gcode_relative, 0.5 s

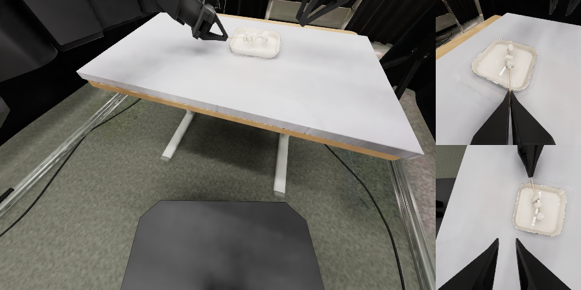R 632 -166 105, 2 48 -88, 100 -4 0, 29. L 704 12 36, 16 -82 -56, -98 -18 -1, 1. Base. Camera 219 24 226, 51 0 -86, 2 -100 1

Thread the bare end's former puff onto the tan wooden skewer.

T1 G91 G1 X0.0 Y-0.5 Z-0.9 A0.0 B0.0 C0.0 S30.2
T2 G91 G1 X-0.6 Y0.0 Z-4.3 A0.1 B0.3 C0.0 S0.0
